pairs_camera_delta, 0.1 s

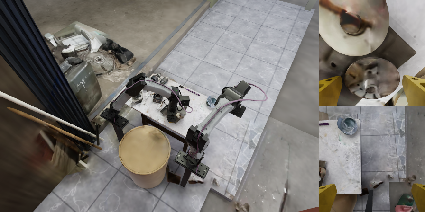R 383 12 1045, 25 21 95, 84 45 -32, 94. L 85 71 1352, -3 60 80, -5 80 -60, 74. Camera 1172, 0 -59 -81

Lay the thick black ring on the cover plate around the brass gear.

L: position x=-2 y=-26 z=-32 rotation rx=+0.2 ry=-0.1 rz=-0.5 grip=+1
